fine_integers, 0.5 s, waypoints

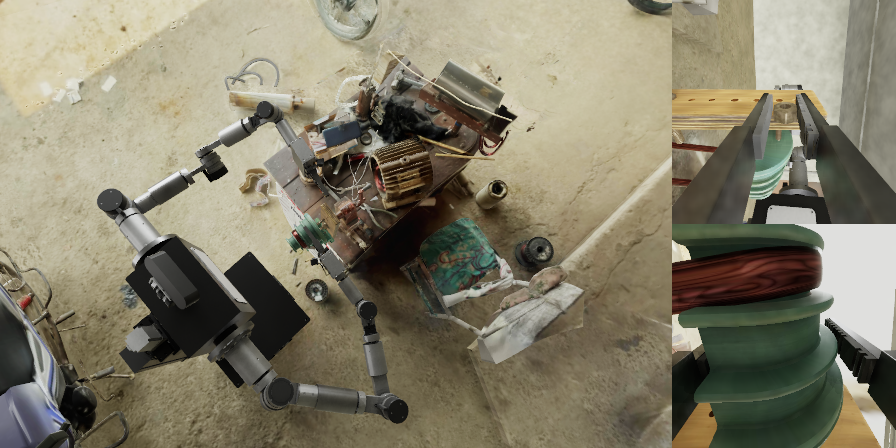R 382 -69 473, 11 99 8, -3 -8 100, 60. L 507 -20 505, -18 -98 -9, -3 -8 100, 18. Camera 260 -331 1746, 16 17 -97, 73 -68 0
38170,-6917,47341,914,20671,22363,6014,50729,-2022,50544,16513,-1604,-1324,1796

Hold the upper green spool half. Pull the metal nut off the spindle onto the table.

38152,-6924,46527,951,20609,22483,1900,50665,-356,50873,16495,-1492,-1201,0
